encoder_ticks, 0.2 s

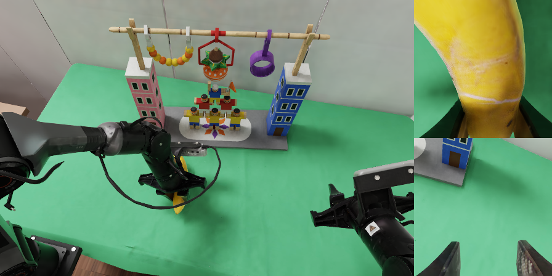R joints 5 42 -29 0 31 -22, 243 -286 226, 75 8 -65, 32 -91 25, 39. L joints -40 109 -59 -23 45 -26, 213 48 51, -16 -23 -96, 7 -97 23, 29. Camera 10 -66 724, 49 11 -86, 21 -98 0
2106,2525,1717,2050,2401,1801,39,1596,3283,1378,1788,2558,1747,29

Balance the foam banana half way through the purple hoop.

2169,2538,1764,2017,2291,1730,44,1602,3295,1347,1816,2589,1878,0
